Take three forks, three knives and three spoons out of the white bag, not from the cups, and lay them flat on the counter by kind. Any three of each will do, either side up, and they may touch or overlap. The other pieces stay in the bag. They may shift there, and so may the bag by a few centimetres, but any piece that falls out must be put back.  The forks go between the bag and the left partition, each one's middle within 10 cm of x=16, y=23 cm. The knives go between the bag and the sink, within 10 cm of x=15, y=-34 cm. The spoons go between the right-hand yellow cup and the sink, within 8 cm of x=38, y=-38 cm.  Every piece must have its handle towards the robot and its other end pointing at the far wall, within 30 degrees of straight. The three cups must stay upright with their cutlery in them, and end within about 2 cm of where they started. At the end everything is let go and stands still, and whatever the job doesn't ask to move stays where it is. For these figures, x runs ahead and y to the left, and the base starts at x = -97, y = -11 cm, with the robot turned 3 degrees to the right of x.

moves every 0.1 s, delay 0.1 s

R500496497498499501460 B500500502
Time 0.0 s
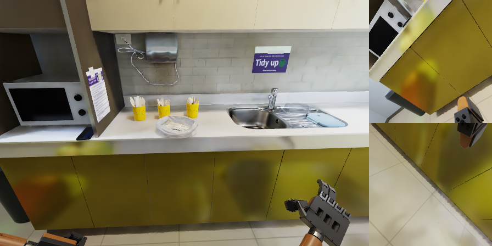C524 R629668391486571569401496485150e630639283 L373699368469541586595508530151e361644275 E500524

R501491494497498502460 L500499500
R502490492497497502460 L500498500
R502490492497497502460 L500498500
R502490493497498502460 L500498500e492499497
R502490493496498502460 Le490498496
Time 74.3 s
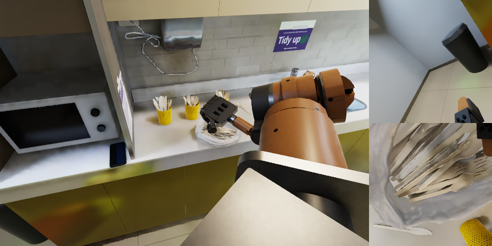C538 R534656450497595531513531406027e616576403 L318734238417541538545508589151e365636173 E455538

R499499502
R499499502
R499499502
R499499503
R499499503
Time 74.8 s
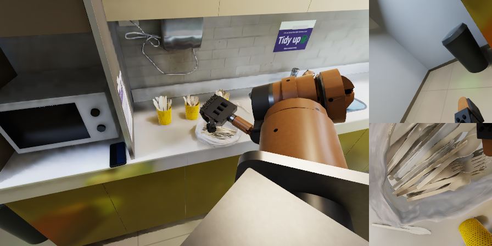C538 R533656451497595531513531406027e616576403 L318734238417541538545508589151e365636173 E455538

R499499502
R499499502
hold
hold
hold
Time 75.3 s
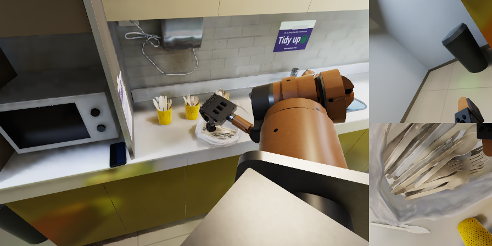C538 R533656452497595531513531406027e616576404 L318734238417541538545508589151e365636173 E455538

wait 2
R499503497499501499500
R499507494498501498500
R498509493
R498508493498500499500
R499505496
R499505496498501499500
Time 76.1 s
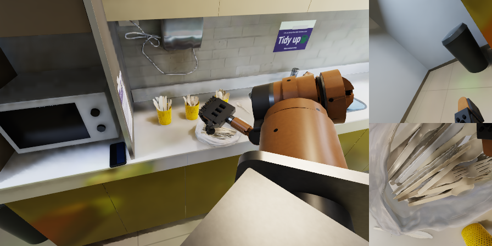C538 R532659450500596528513528405027e616578403 L318734238417541538545508589151e365636173 E455538

R499506495
R498505495498500499500
R498505496
R499505496498500499500
R499505496
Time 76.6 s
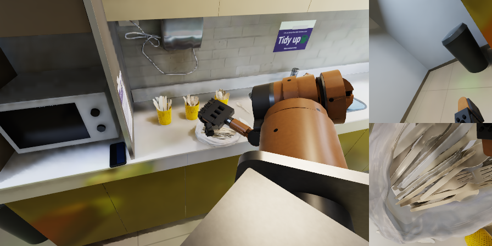C538 R531662447502597525513525404027e616579403 L318734238417541538545508589151e365636173 E455538

R499504497
R500502498
R500502499
R500504500
R500504500
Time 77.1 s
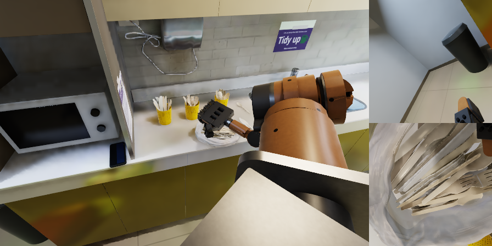C538 R531663446502597524513524404027e616580403 L318734238417541538545508589151e365636173 E455538

R500503500
R500503500
R500503500
R500502499
R500502499
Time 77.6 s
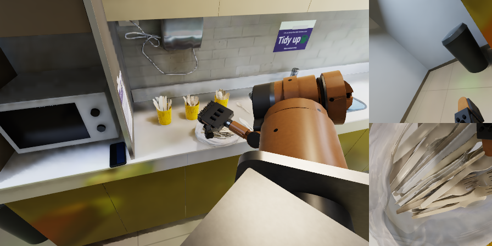C538 R531665447502597524513524404027e616581402 L318734238417541538545508589151e365636173 E455538

R500502500
R500502500
R500502500
R500502500
R500502499
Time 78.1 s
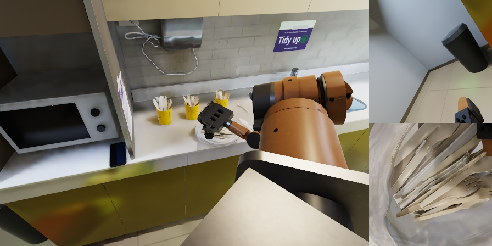C538 R531666447502597524513524404027e615582402 L318734238417541538545508589151e365636173 E455538

R500502500499501500490
R500503501500501500490
R500502500
R500501500500500499492
R500501502499500499491
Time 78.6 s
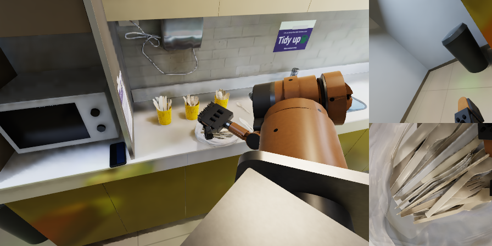C538 R531667447502597524512524404011e615583402 L318734238417541538545508589151e365636173 E455538

hold
hold
hold
hold
hold
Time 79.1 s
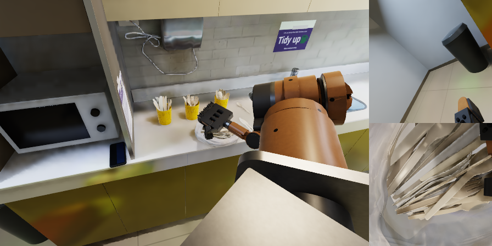C538 R531667447503597523512523403005e615583402 L318734238417541538545508589151e365636173 E455538

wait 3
R501498500
R500497500
R499496501
R499495502
R499495504
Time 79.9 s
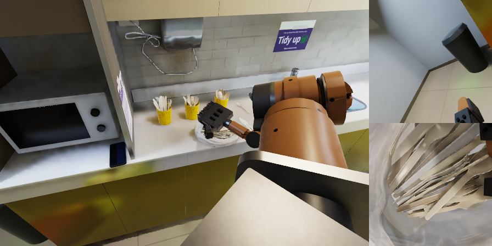C538 R531666447503597523512523403005e615582402 L318734238417541538545508589151e365636173 E455538

R498496505
R498495506
R498495506
R498493505
R498490504
